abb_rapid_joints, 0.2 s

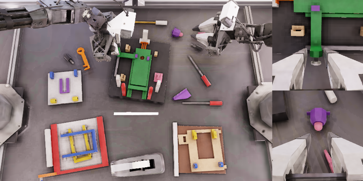R joints -68 11 57 -60 -46 23, 275 -215 51, 31 81 -50, 93 -36 -1, 23. L joints 34 14 18 -20 43 53, 206 61 73, -5 -37 -93, -99 13 0, 22. Camera -161 14 798, 30 -2 -96, -1 -100 1
T_ROB_R: MoveAbsJ [-68.0,10.8,56.5,-60.4,-45.7,23.5], vmax, fine, tool0;
T_ROB_R: g_MoveTo 22.7;
T_ROB_L: MoveAbsJ [33.7,14.3,17.8,-19.8,43.4,53.4], vmax, fine, tool0;
T_ROB_L: g_MoveTo 21.8;

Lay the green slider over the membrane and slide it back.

T_ROB_R: g_MoveTo 22.5;
T_ROB_L: MoveAbsJ [33.3,14.0,17.9,-19.4,43.6,53.0], vmax, fine, tool0;
T_ROB_L: g_MoveTo 21.0;
